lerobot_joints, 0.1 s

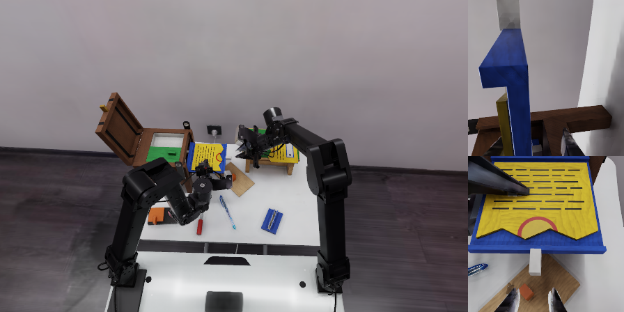R joints 19 123 92 -36 -47 -61, 412 -30 159, 1 78 -62, 100 -1 0, 22. L joints -44 122 36 73 -44 81, 385 91 119, 98 -1 -20, -20 -1 -98, 34. Camera -185 -49 1007, 57 4 -82, 3 -100 -2
{"right_j1.pos": 19.4, "right_j2.pos": 122.6, "right_j3.pos": 91.7, "right_j4.pos": -35.6, "right_j5.pos": -47.2, "right_j6.pos": -60.5, "right_grip.pos": 25, "left_j1.pos": -44.2, "left_j2.pos": 122.1, "left_j3.pos": 35.7, "left_j4.pos": 73.3, "left_j5.pos": -43.6, "left_j6.pos": 80.6, "left_grip.pos": 39}

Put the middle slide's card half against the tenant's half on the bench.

{"right_j1.pos": 19.4, "right_j2.pos": 122.6, "right_j3.pos": 91.7, "right_j4.pos": -35.6, "right_j5.pos": -47.2, "right_j6.pos": -60.5, "right_grip.pos": 26, "left_j1.pos": -44.9, "left_j2.pos": 121.9, "left_j3.pos": 34.6, "left_j4.pos": 71.5, "left_j5.pos": -43.7, "left_j6.pos": 80.0, "left_grip.pos": 39}
